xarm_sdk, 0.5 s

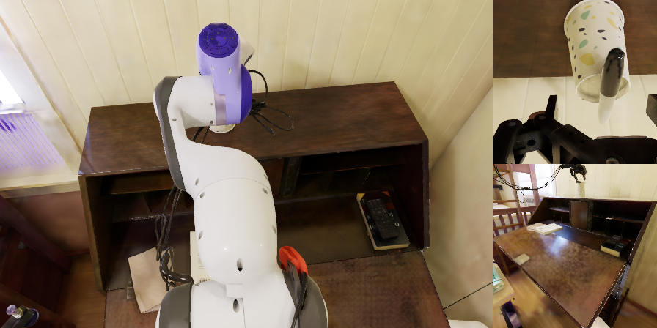R 867 -6 388, 56 0 -83, 0 100 0, 84. Camera 151 2 1012, 59 -7 -80, -11 -99 0
arm.set_servo_cartesian([866.6, -5.8, 387.9, -179.7, 34.3, -179.9])
arm.set_gripper_position(848)

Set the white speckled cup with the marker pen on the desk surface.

arm.set_servo_cartesian([877.5, -3.6, 375.9, -179.7, 34.4, -179.8])
